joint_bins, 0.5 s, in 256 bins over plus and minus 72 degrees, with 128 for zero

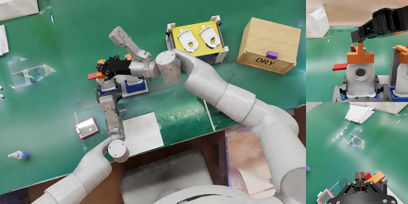R joints 40 18 -52 -76 57 30 10, 546 96 165, 46 78 -42, 72 -60 -34, 3. L joints -35 32 90 -85 -51 -24 56, 507 97 81, 98 -10 -19, -10 -99 1, 54. Camera 173 37 1036, 22 -8 -97, -33 -94 0

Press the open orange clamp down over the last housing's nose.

126 128 127 129 127 125 128 8 128 128 128 128 128 128 128 45
